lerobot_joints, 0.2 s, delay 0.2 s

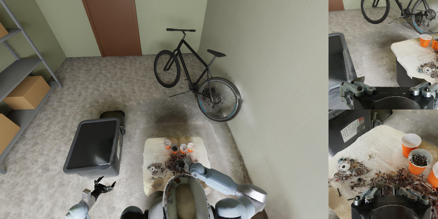R joints -34 41 -29 116 64 -41 25, 434 -49 124, 50 42 -76, 63 -78 -2, 23. L joints 97 -70 -88 -114 -12 27 69, 302 456 238, 77 -30 -56, -37 -93 0, 103. Camera -48 61 1356, 67 -3 -74, -5 -100 -1
{"right_j1.pos": -34.3, "right_j2.pos": 41.1, "right_j3.pos": -29.3, "right_j4.pos": 116.1, "right_j5.pos": 64.3, "right_j6.pos": -41.2, "right_j7.pos": 25.4, "right_grip.pos": 22, "left_j1.pos": 97.0, "left_j2.pos": -69.7, "left_j3.pos": -88.5, "left_j4.pos": -113.6, "left_j5.pos": -11.6, "left_j6.pos": 27.1, "left_j7.pos": 69.2, "left_grip.pos": 100}

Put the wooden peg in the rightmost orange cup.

{"right_j1.pos": -9.8, "right_j2.pos": 49.6, "right_j3.pos": -51.6, "right_j4.pos": 105.9, "right_j5.pos": 78.5, "right_j6.pos": -41.6, "right_j7.pos": 30.0, "right_grip.pos": 21, "left_j1.pos": 97.0, "left_j2.pos": -69.7, "left_j3.pos": -88.5, "left_j4.pos": -113.6, "left_j5.pos": -11.6, "left_j6.pos": 27.1, "left_j7.pos": 69.2, "left_grip.pos": 100}
